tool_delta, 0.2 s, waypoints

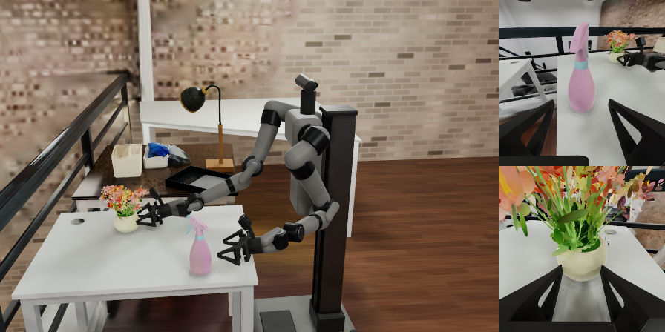R -454 847 1691, -94 18 -30, -31 0 95, 62. L -87 790 1357, -97 17 15, 15 0 99, 89. Base. Camera 887, 0 34 94, 100 0 0

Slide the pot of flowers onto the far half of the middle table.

R499500498500499500501 L500500500500500500499 B500500500
